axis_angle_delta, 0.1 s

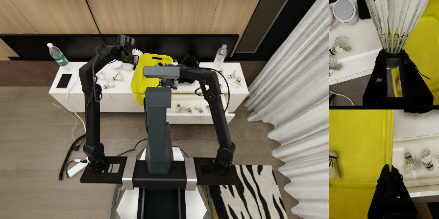R 399 -42 184, 57 -3 -82, -14 -99 -6, 3. L 518 171 258, 62 -16 -77, -25 -97 0, 16. Camera -198 -29 950, 48 1 -88, 2 -100 0

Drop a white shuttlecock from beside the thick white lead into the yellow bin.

right position: 0.0 0.0 0.0; gripper: 0.0
left position: 0.0 -2.3 -0.5; rotation: -0.09 0.10 -0.99 0.8; gripper: 0.0
